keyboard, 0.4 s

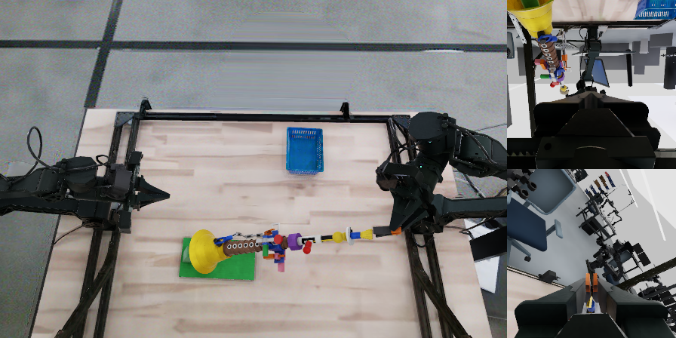R 273 670 184, -54 15 -83, -56 -80 21, 12. L -209 796 294, 97 23 -2, 2 0 100, 0. Camera 1045, 0 91 42, 100 0 0

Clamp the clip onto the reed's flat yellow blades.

R> a3 f2 s1 k1 e1 x6
